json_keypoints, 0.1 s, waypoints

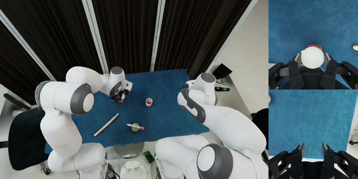R 286 -400 193, 0 0 -100, 15 -99 0, 39. L 457 47 73, 0 -1 -100, -94 34 0, 50. Camera -112 -14 1137, 50 -3 -86, -8 -100 0
{"right": {"points": [285.9, -400.7, 312.6, 281.3, -371.1, 192.6, 290.1, -429.9, 192.5]}, "left": {"points": [456.8, 48.2, 193.1, 423.9, 59.4, 73.0, 490.2, 35.5, 73.3]}}

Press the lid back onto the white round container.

{"right": {"points": [285.7, -400.1, 312.4, 280.9, -370.5, 192.4, 290.1, -429.4, 192.3]}, "left": {"points": [444.1, 4.9, 250.3, 429.3, 9.8, 130.4, 457.7, -0.7, 130.3]}}
